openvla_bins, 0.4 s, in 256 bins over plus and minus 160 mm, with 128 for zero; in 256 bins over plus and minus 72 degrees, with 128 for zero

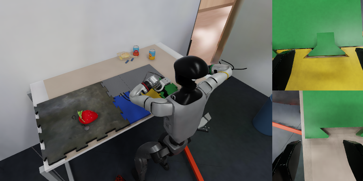R 362 -10 1137, -32 79 52, -51 -60 61, 59. L 192 18 1091, 46 41 79, 51 61 -61, 83. Camera 828, 0 -72 -69

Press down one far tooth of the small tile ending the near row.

74 87 159 127 146 165 6 110 113 130 127 127 129 255
